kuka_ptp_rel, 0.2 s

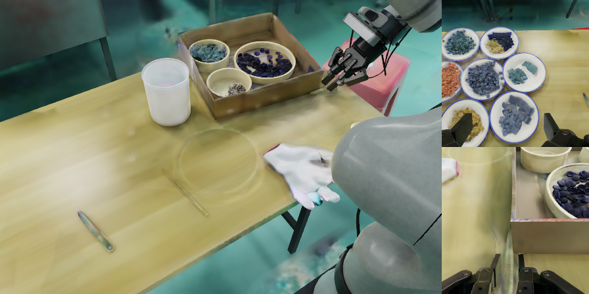R joints -79 67 39 -74 -3 102 -129, 473 -697 23, 14 70 -71, 98 -18 1, 25. L joints 4 -65 6 -162 1 125 8, 348 361 404, 48 -2 -87, -1 -100 1, 88. Camera -43 -1 702, 54 -35 -76, -54 -84 1

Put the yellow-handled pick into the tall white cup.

R: PTP_REL {A1 0.09, A2 0.42, A3 -0.18, A4 0.08, A5 -0.18, A6 0.43, A7 -0.20}
R: GRIP(25.5)
